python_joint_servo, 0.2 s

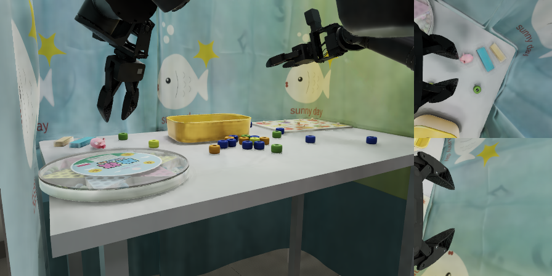R joints -1 -9 -1 -119 -9 41 7, 591 -225 219, 94 15 -29, 16 -99 -1, 92. L joints -25 41 -9 -83 100 63 64, 507 393 80, 36 13 -92, 35 -94 0, 48. Camera -363 626 194, 84 -50 -19, -51 -86 0
right.servo_j([-0.018, -0.156, -0.025, -2.075, -0.150, 0.716, 0.130])
right.gripper.move(0.092)
left.servo_j([-0.434, 0.709, -0.164, -1.447, 1.745, 1.092, 1.122])
left.gripper.move(0.048)

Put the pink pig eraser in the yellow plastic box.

left.servo_j([-0.426, 0.722, -0.152, -1.422, 1.728, 1.076, 1.095])
